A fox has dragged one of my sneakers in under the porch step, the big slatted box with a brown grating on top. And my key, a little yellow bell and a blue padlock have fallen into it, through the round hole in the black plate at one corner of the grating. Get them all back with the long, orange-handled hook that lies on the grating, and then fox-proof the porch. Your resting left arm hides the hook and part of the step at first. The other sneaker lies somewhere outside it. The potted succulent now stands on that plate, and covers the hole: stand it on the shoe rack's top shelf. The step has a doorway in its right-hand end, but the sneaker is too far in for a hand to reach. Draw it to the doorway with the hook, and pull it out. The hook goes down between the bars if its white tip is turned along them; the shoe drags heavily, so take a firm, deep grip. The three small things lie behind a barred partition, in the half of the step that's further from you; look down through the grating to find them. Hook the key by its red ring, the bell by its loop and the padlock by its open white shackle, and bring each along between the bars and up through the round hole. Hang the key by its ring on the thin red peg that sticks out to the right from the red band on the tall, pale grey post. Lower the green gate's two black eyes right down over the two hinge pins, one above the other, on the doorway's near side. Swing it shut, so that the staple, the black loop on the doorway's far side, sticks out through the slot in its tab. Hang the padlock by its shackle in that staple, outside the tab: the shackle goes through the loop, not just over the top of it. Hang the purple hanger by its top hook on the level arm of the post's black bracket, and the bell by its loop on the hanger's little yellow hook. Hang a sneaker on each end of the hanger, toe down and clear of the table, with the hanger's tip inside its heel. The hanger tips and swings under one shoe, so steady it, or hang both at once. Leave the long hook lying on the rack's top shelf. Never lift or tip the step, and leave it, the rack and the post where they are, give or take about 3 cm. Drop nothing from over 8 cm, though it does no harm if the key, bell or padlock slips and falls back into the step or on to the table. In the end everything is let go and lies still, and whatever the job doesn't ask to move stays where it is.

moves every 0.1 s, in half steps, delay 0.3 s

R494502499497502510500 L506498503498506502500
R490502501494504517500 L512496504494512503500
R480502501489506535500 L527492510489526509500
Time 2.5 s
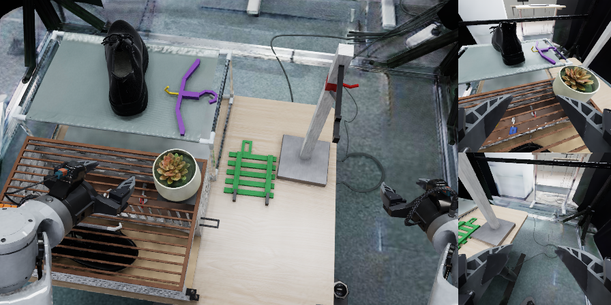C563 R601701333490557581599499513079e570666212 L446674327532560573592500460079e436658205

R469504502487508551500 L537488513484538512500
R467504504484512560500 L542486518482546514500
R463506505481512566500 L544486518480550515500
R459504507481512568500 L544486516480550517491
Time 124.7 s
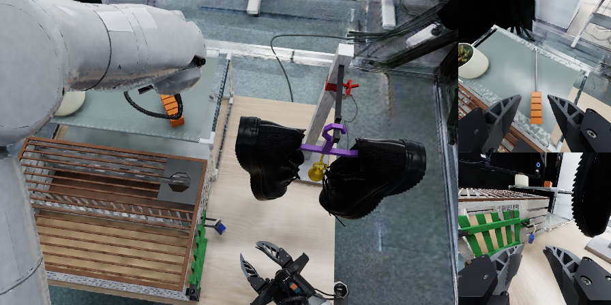C563 R514710297439530573576495565039e599651198 L468662373479585549592500539047e457551290

hold
hold
hold
hold
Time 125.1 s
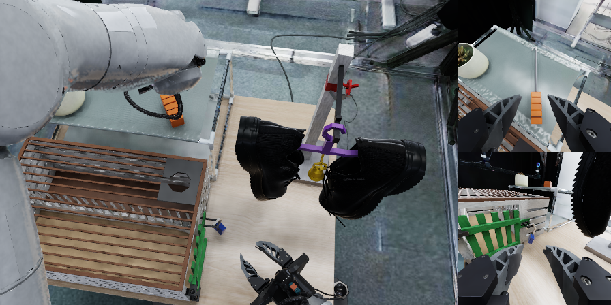C563 R514710297439530573576495565039e599651198 L468662373479585549592500539047e457551290

done
